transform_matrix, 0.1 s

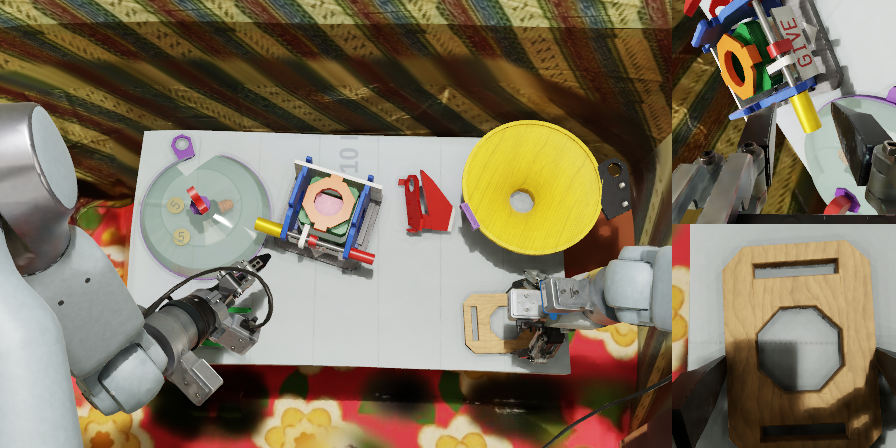R 341 -258 6, -3 37 -93, 100 9 0, 92. L 378 125 121, 61 -43 -67, -44 52 -73, 36. Camera 117 -5 1316, 27 2 -96, 7 -100 0
right matrix: -0.087 0.996 -0.035 0.341 0.923 0.093 0.373 -0.258 0.374 0.000 -0.927 0.006; gripper: 0.092
left matrix: -0.661 -0.437 0.610 0.378 -0.738 0.524 -0.425 0.125 -0.134 -0.732 -0.668 0.121; gripper: 0.036

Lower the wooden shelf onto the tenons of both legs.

right matrix: -0.088 0.996 -0.032 0.342 0.922 0.094 0.375 -0.257 0.376 0.003 -0.926 0.034; gripper: 0.076
left matrix: -0.661 -0.436 0.611 0.378 -0.738 0.524 -0.425 0.125 -0.135 -0.732 -0.668 0.121
